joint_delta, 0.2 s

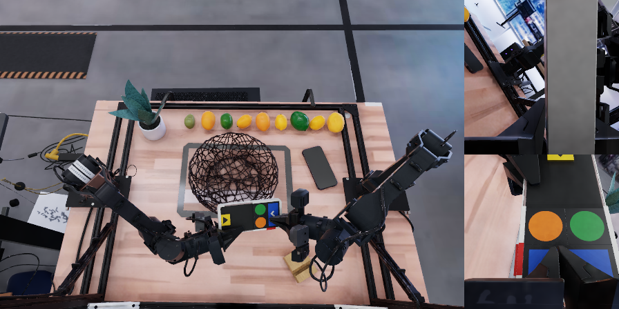R joints 42 85 69 -31 49 1, -151 -97 263, 27 83 -49, 84 5 54, 0. L joints -37 109 60 49 -58 -56, -174 -3 248, 35 -94 1, -52 -19 83, 13. Camera -308 14 1038, 41 1 -91, 1 -100 0

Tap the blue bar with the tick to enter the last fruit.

R502502505492501504500 L500497497504508503487
